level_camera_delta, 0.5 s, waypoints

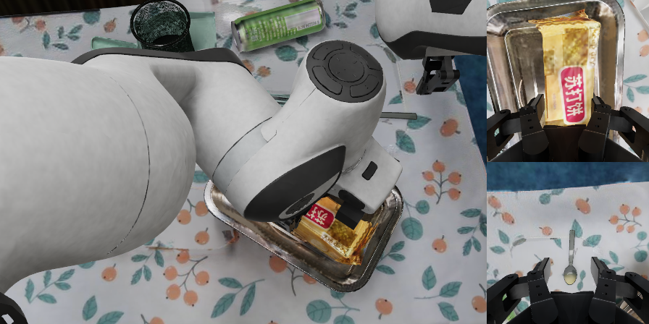R 255 737 466, -1 100 -1, 5 -1 -100, 50. L 83 774 278, -1 100 -1, -59 -2 -81, 54. Camera 872, 0 92 40, 100 0 0

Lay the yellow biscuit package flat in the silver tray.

R500500500500500500501 L508505510502499499460
